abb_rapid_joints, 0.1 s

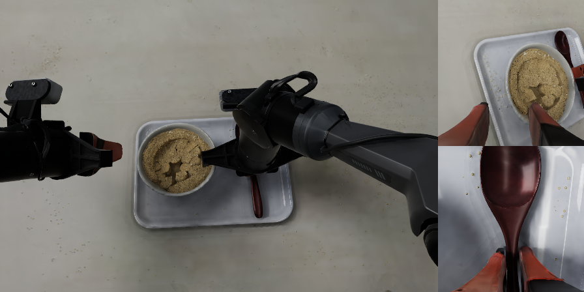R joints 39 117 -75 -2 49 37, 312 -57 20, 9 0 -100, 6 -100 1, 12. L joints -5 86 -42 -58 40 51, 306 164 122, 37 -54 -76, -31 -84 44, 30. Camera 64 9 642, 42 -2 -91, -4 -100 0
T_ROB_R: MoveAbsJ [38.9,117.3,-75.0,-2.4,48.5,37.1], vmax, fine, tool0;
T_ROB_R: g_MoveTo 12.1;
T_ROB_L: MoveAbsJ [-5.1,85.9,-42.0,-57.6,39.6,51.1], vmax, fine, tool0;
T_ROB_L: g_MoveTo 29.9;

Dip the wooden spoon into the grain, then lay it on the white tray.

T_ROB_R: MoveAbsJ [38.5,116.7,-75.2,-2.3,49.4,38.2], vmax, fine, tool0;
T_ROB_R: g_MoveTo 23.7;
T_ROB_L: g_MoveTo 31.0;
